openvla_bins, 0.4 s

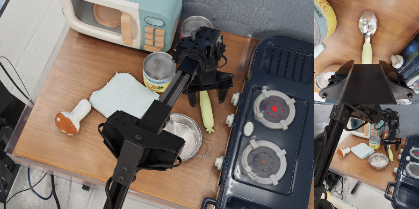R 97 -15 908, 6 61 79, 99 -14 3, 44. Camera 864, 0 -41 -91

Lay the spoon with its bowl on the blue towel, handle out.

127 136 139 131 129 127 229
